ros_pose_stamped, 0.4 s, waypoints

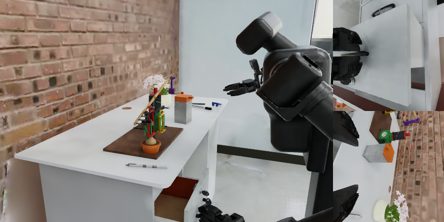R 264 -448 139, 90 35 -26, 37 -93 0, 82. L 226 141 -182, 86 -49 -14, 12 -6 99, 9. Camera 55 958 423, 34 -90 -27, -94 -35 0
right_pose: {position: {x: 0.2640, y: -0.4481, z: 0.1387}, orientation: {x: -0.780, y: -0.150, z: -0.597, w: 0.112}}
right_gripper: {position: 0.0824}
left_pose: {position: {x: 0.2263, y: 0.1409, z: -0.1823}, orientation: {x: 0.650, y: 0.382, z: 0.328, w: 0.569}}
left_gripper: {position: 0.0091}

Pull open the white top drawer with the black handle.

left_pose: {position: {x: 0.1718, y: 0.1412, z: -0.1839}, orientation: {x: 0.655, y: 0.376, z: 0.330, w: 0.566}}
left_gripper: {position: 0.0000}
